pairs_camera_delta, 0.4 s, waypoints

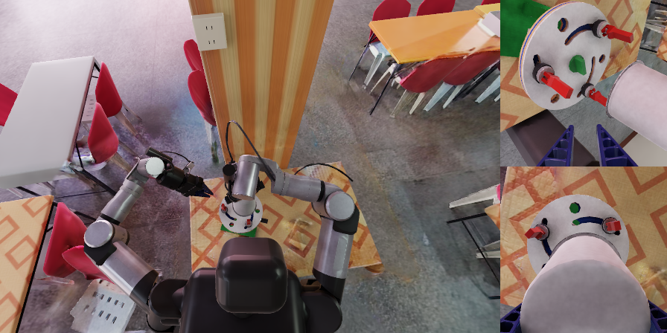R -27 119 913, -10 26 96, 90 -38 20, 88. L -176 122 984, 69 39 61, 72 -48 -51, 22. Camera 1314, -2 -48 -88

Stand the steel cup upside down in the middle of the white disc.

R: position x=-8 y=+0 z=+5 rotation rx=+0.3 ry=-0.4 rz=-1.2 grip=-41 | L: position x=+0 y=+0 z=+0 grip=+1
